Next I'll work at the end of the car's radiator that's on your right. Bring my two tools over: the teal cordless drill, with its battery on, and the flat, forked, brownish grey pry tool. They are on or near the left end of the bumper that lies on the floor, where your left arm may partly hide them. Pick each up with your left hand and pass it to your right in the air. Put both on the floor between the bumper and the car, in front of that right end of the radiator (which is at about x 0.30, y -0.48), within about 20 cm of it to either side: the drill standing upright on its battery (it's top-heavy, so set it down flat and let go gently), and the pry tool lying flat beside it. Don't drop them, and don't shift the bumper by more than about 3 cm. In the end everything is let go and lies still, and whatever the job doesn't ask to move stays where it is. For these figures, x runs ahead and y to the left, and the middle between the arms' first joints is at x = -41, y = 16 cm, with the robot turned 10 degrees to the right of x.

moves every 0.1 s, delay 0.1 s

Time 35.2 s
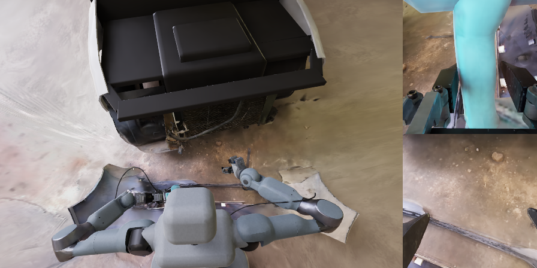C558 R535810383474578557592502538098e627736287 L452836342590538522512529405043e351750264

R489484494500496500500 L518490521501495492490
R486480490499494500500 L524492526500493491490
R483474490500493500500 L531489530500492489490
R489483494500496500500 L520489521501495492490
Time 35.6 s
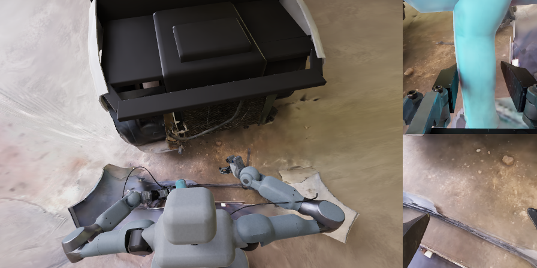C558 R530803380470578555590503544098e627735287 L461837350591530529522525406043e355764263

R488486495500496500500 L519489521501495492490e515529498
R485486493500495500500 L524491527500493490490e520537498
R482483492500494501500 L530488530500492488490
R488489494500496500500 L518489522501495492490
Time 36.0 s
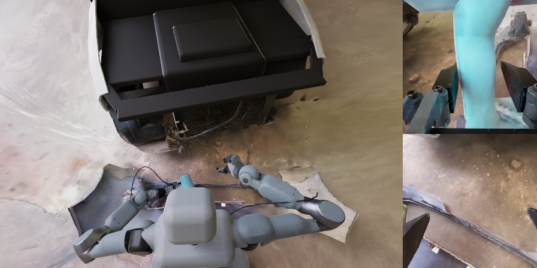C558 R525796377466578553587504550098e627734289 L470837358591522536532521407043e362777263

R487496496500497500500 L517488522501495492490
R483500494499497500500 L523489526501493490490
R480499493499496500500 L530487529500492488490
R487499495 L519488520501496492490
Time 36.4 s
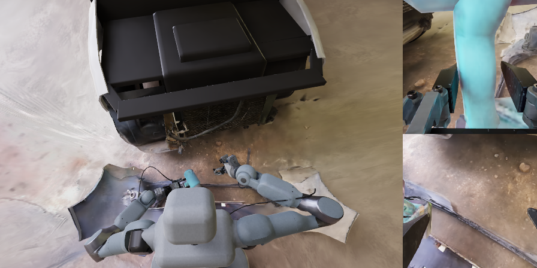C558 R519794375464578551584504554098e626733293 L479837366589514543541516410043e369787264

R486502496500498500500 L517488521501495493490
R482505496500497500500 L523488527501493491490
R479508494499496500500 L529486527501493489490
R487506496e496495515 L519487519501496492490
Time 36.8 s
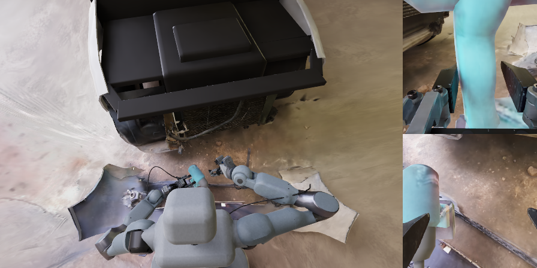C558 R512794374462578550582504557098e624734299 L488837373586507550549510414043e378796266

R489505497e496492512 L513488517501496493490
R491504498499499500500 L512487518501496493490
R490505496 L514485516502496493490
R492504498500499500500 L511485515502497494490e516511503
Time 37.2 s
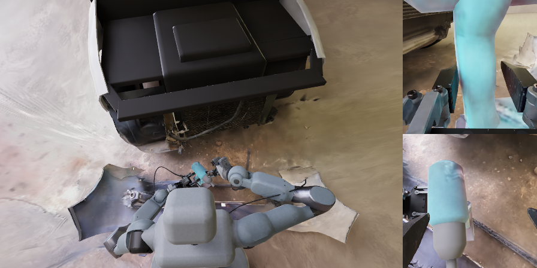C558 R508796373461578548581504558098e622733305 L494838379584502554554505416043e385802268

R494504498 L509485513502498495490
R495504498e498492506 L507485512502498495490
R497503498e499489504 L503485509503498496490
R497501498499498500500 L503485509503498496490
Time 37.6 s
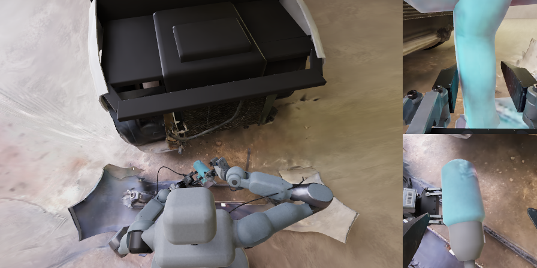C558 R505797373461578549581504559098e621732308 L497838381583500556556503417043e389805268

R496502498 L505484510503498496490
R496503499 L507484510502498496490
R496503499 L507484510502498495490
R498503499e498494504 L505485508503499496490
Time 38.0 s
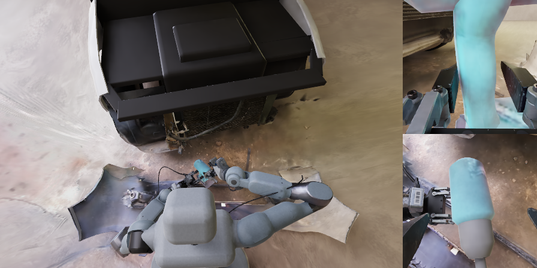C558 R504797372460578548580504560098e621731309 L498838383581499558558501419043e391806269

R500502499e499493502 L502485506503500497490
L501483505503500497490
L501483505503500497490
R499502499 L501483505503499497490
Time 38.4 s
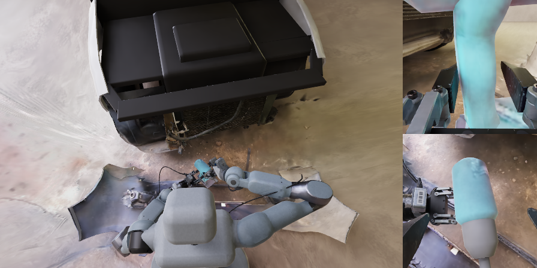C558 R504797372460578548580504560098e620729310 L499838384581498558558501419043e392807269

L501483505503499497490
L501486504502500498490
L501491502
L500495501
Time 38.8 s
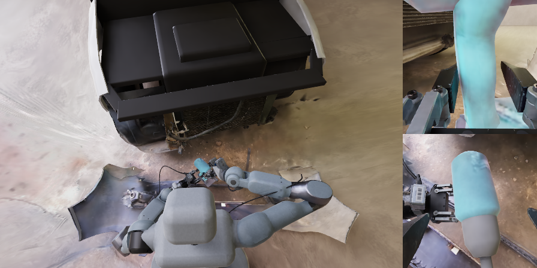C558 R504797372460579547580505560098e620729310 L499835385581495559559501419043e392807270

hold
hold
hold
hold
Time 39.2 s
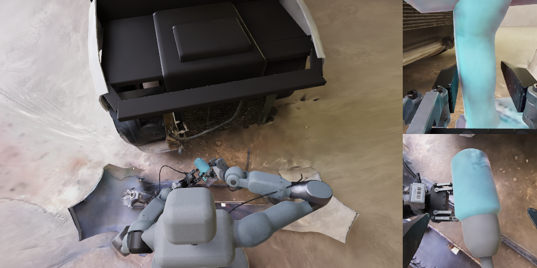C558 R504797372460579547580505560098e620729310 L499834385581495559559502419043e392807270

hold
R497506503501497499500
R494513506503495498500
R491524509503494497500
R488528509503494498500
R493522507501496498500e492498515
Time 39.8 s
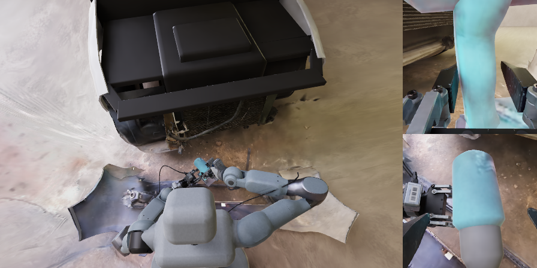C558 R500803375458577548575499566098e618731314 L499834385581495559559502419043e392807270

R495518506499498499494e492494515
R494514511501500499494
R495515509500500499495
R496513506
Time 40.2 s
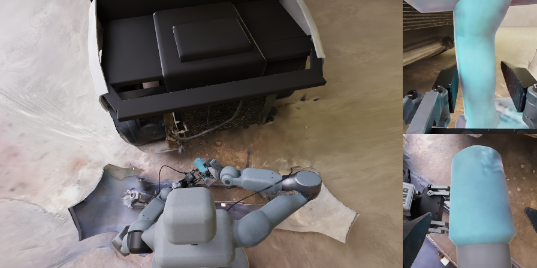C558 R497810378458577547573498568093e614730321 L499834385581495559559502419043e392807270

R497510506
R498506503e495493507
R499505502e496491506
R499505504
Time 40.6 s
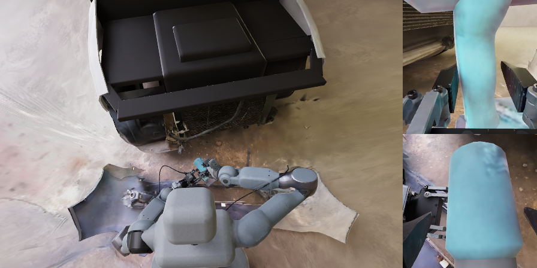C558 R495814380458578547573499568093e612730324 L499834385581495559559502419043e392807270

R498506504
R497506504
R497507503
R499505502e496494505
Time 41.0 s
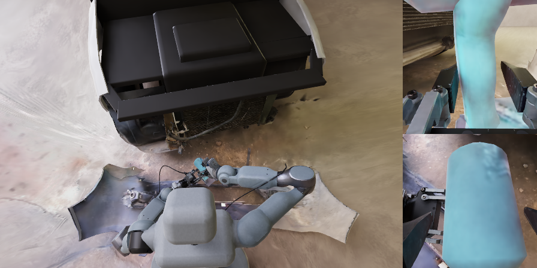C558 R494815381458578547573498568093e611730326 L499834385581495559559502419043e392807270

R500502501501500500460e498493503
R501500501501500500460
R500500499500500500460
R499500498500500500460
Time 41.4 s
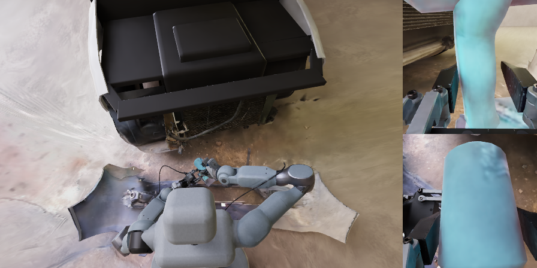C558 R494816382458577548573498568068e610728328 L499834385581495559559501419043e392807270

R500500499500500500460
R500500499500500500460
hold
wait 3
L500501500500500500516
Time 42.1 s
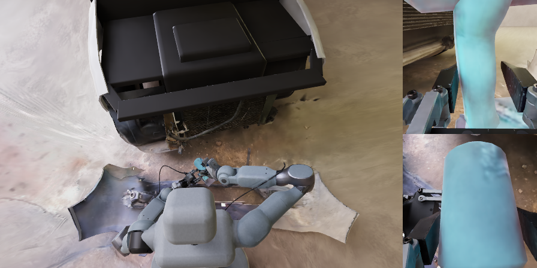C558 R494816382458577548573498568068e610728328 L499834385581495558559501419043e392807270

L500501500500500500516
L500501500500500500513
R497494504 L497514500498499502500
R497493505 L497514499498499502500
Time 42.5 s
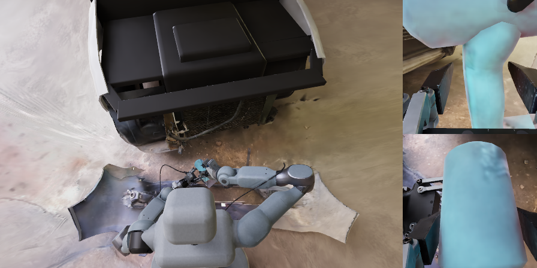C558 R495818380459578546573498568068e610729328 L500830385581492558558502419057e393807270

R498494504 L497512499
R499496503 L499508498
R499496503 L499506498499500501522
R499496503 L500505498499500501522
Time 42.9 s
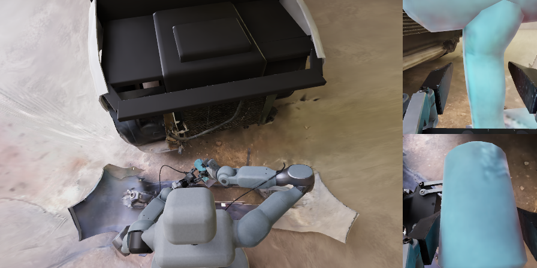C558 R494818381458578547573498568068e610729328 L499833385580493559559502419061e393807270

R499497503 L501502498500501500515
R500498502 L501500498
hold
L502499500
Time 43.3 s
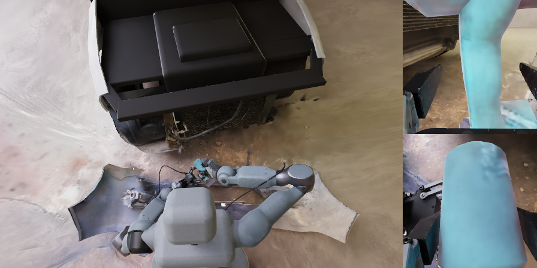C558 R494817381458578547573498568068e610728328 L499834385581494559559502419079e393807270

hold
R503500503 L496499497
R506500504 L491500493
R512501508 L480502486500500500507
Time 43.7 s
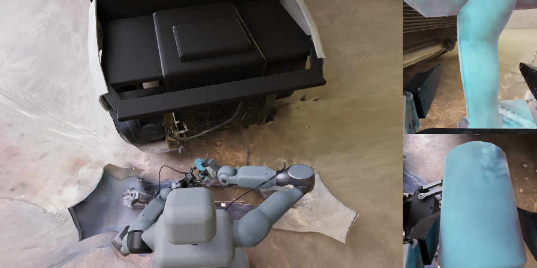C558 R494816382458577548573498568068e610728327 L498834384581494559559502419079e392806269

R517503511 L473501480500500500507
R514503509 L479502485499500501505
R518504510499502500490 L481501485500500500505
R522504511499502500490e507493488 L475500482
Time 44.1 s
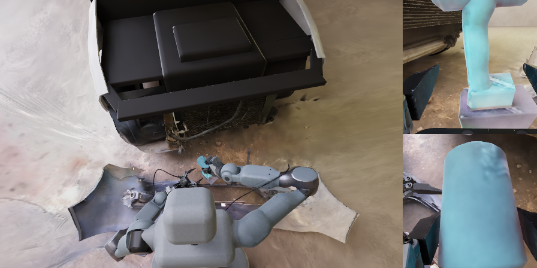C558 R499816386458577548573498568068e613728323 L489834378581494559559502419086e385802263

R526506513499503499490e507493489 L473504481
R529505516500505500490 L477502483e491490480
R531506516499505501490 L478501483e494491480
R531507515499505500490 L478502485
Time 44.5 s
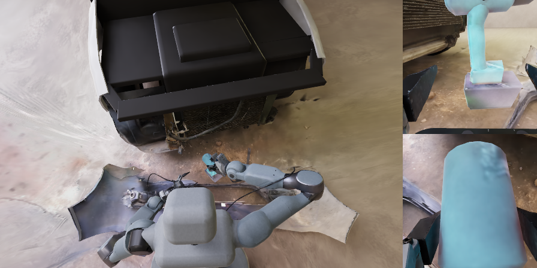C558 R509817391459577549576499565068e616726318 L480835371581494558559502419089e380797257

R532508515499507500490 L484501490
R533508514499507501490 L490500493
R533509514499507501490 L492500494
R535510514499508500490 L495500496e505502489
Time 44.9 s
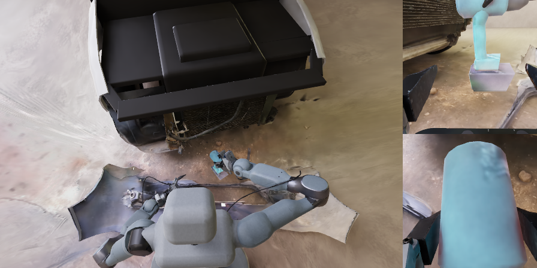C558 R521820397463577552581500558068e619727312 L474835367581494559559502419089e378794253

R534510514499508501490 L499500498e509505489
R534510513498508501490
R535511514498508501490
R535511514499508501490
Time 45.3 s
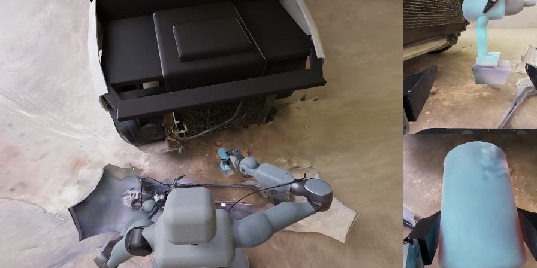C558 R535822403468577555587501549068e621727307 L473835366581494559559502419089e380795251

R535511513499508501490
R534510513499508501490 Le508504493
R534510514499508501490 Le509505492
R535510514499508501490
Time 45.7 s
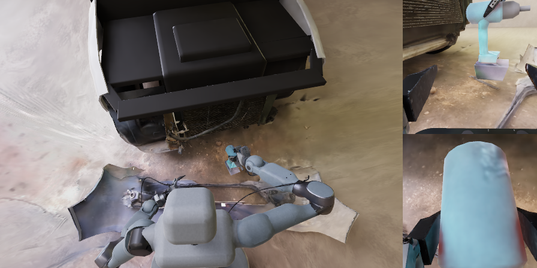C558 R548825409473577558592502540068e623728304 L473835366581494558559502419089e381796250

R536510514498508501490
R536510514498508501490
R535510514499508501490e501506497
R535510513499508501490e501507497 Le510505493
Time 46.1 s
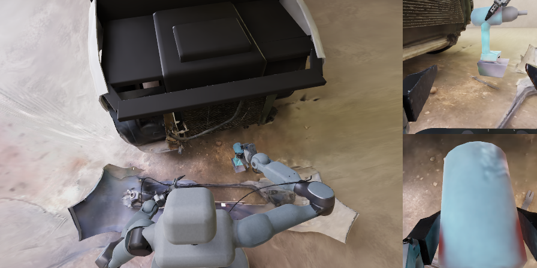C558 R561829415479577560595503530068e623729304 L473835366581494559559502419089e382796249

R535508514499508502490 Le510506492
R535507515500508502490
R536507516500508501490
R536508516499508501490
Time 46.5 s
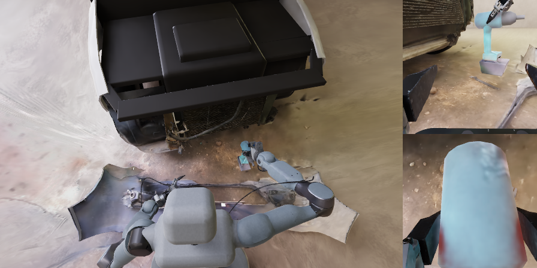C558 R575832421484578561598504520068e623730303 L473835366581494559559502419089e384798248

R534507516499508501490
R534507516500508501490 Le509505494
R535507516500508502490 Le509505493
R536507516500509502490
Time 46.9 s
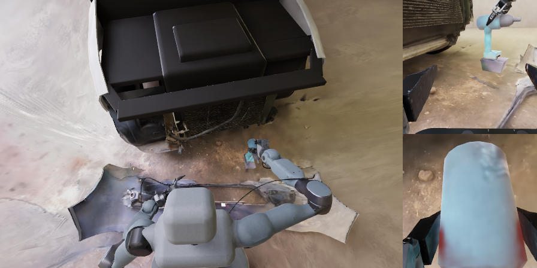C558 R588835427490578562599506509068e622731306 L473835366581494558559502419089e385798247

R537507516500509501490e497509506
R536507516500508501490e497510507
R534507515500507501490
R534510514499507501490
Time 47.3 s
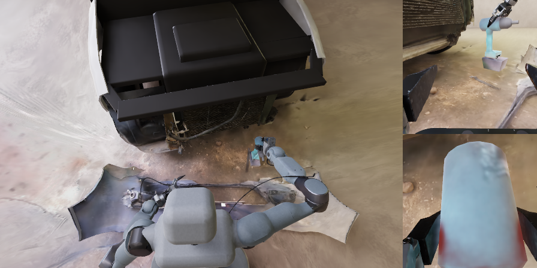C558 R602838433495578562600507499068e621734309 L473835366581494559559502419089e386799246

R535511515499508501490 Le508504494
R531510512500507501490 Le509504494
R530513511500505501490
R530518513500505501490
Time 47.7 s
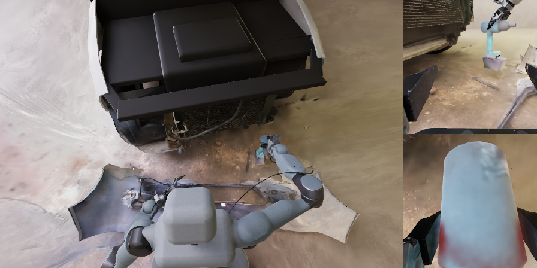C558 R613842438500578562599508491068e618737314 L473835366581494559559502419089e388800245

R523513509500504500490
R522515507
R521519508
R518517505e493515508 Le508503495
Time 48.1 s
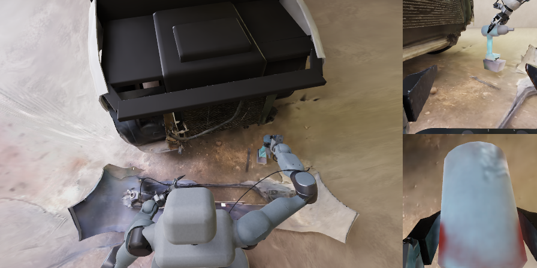C558 R620849442501578562599508488068e615741319 L473835366581494559559502419089e388800245

R518514502e494514505 Le508504495
R517512504500503501490
R513511505
R510508504
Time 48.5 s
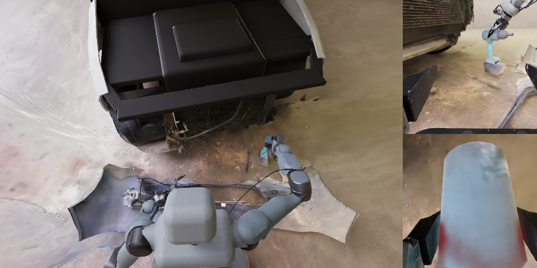C558 R624855444502579561599508487068e612746322 L473835366581494559559502419089e390801244

R511506502
R511505502
R510505502
R509505502 Le507503496
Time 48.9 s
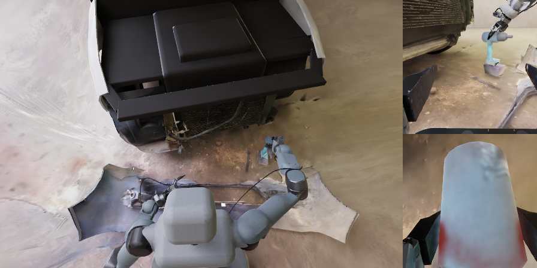C558 R626858445502579561599508487068e609748325 L473835366581494559559502419089e390801244

R508503501 Le508503496
R509502501
R509503502
R507502501
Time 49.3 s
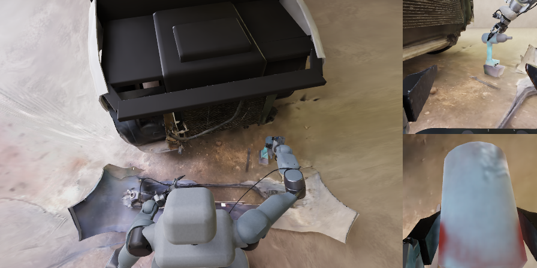C558 R627860446501579561599508487068e608750326 L473835366581494559559502419089e392801243

R507500500
R507498500
R506499500
R505499499
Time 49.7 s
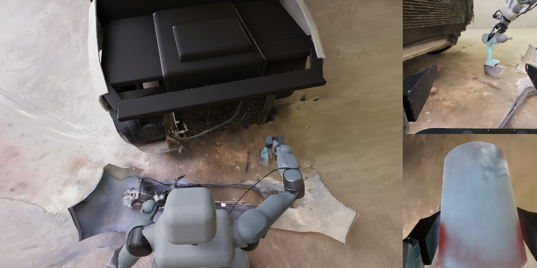C558 R627860446502579561599508487068e607751327 L473835366581494559559502419089e392801243

R505499499
R505499499
R504499500
R502499500
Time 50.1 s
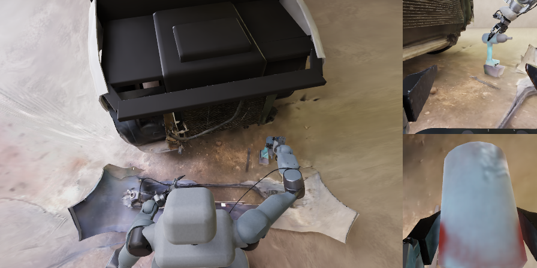C558 R628860446502579562599508486068e607751326 L473835366581494559559502419089e392802243

hold
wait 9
R500502500
R500504500501500500490
R500506500
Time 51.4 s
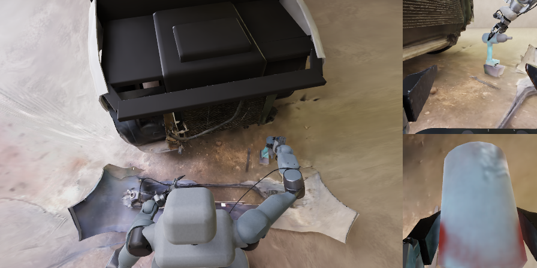C558 R628860446502578562599509486068e607751326 L473835366581494559559502419089e392802243

R500508499501500500490
R500507499
R500506499
R500506500
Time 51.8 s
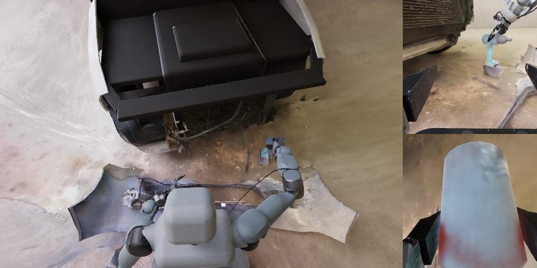C558 R629862446502577563599508486068e607752327 L473835366581494559559502419089e392802243

R500507500
R500509498
R500500500500500500490
R500500500
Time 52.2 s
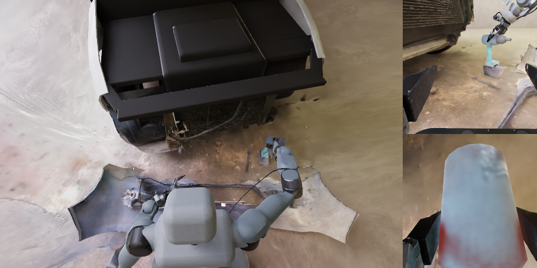C558 R629862448502576564599509486068e606753327 L473835366581494559559502419089e392802243

hold
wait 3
R501502497501500501490
R502502495502500501490
R503503493503500501490
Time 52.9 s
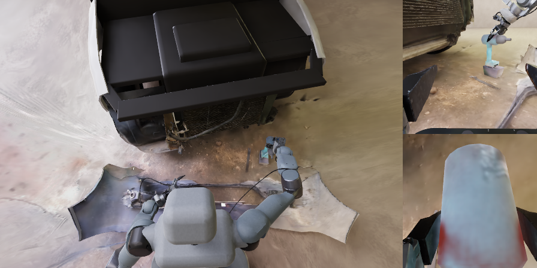C558 R629862447502576565599509486068e606753327 L473835366581494559559502419089e392802243

R502503493503500501490
R500503495501500501514
R499504497500500501506
R498504497
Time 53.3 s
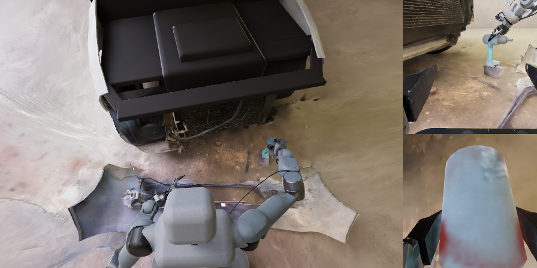C558 R631861447501573568598511486072e608753325 L473835366581494559559502419089e392802243

R496511492
R496512491
R496512491
R497511492498500500527
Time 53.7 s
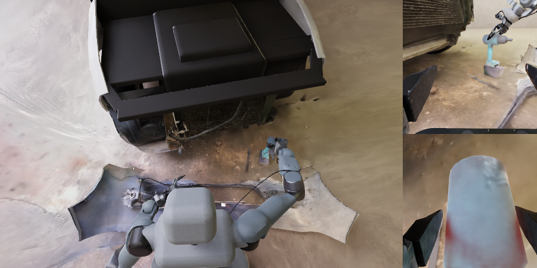C558 R631860447501573569598511486074e608753325 L473835366581494559559502419089e392802243

R498507495498500500527
R499503497499500500520
R500501499500500500506
hold
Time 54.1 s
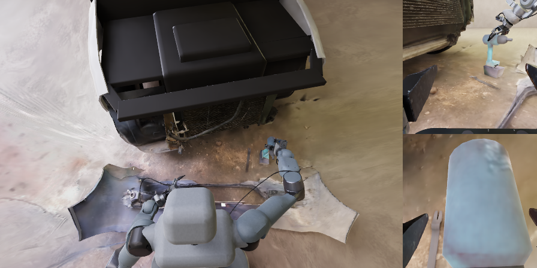C558 R630862446501574567598511486101e608754325 L473835366581494559559502419089e392802243

hold
hold
R500495496
R500489491
R499476484
